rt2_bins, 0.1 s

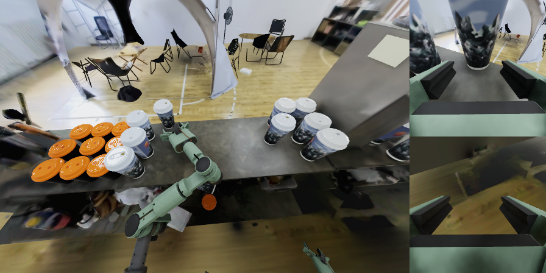R 720 -429 -728, 72 -1 -70, -1 -100 0, 75. L 860 669 36, 54 77 -33, 82 -57 1, 73. Base. Camera 549 354 483, 56 24 -79, 37 -93 -1

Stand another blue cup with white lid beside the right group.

0 128 128 128 128 128 128 0 140 147 126 128 128 129 0 128 128 128
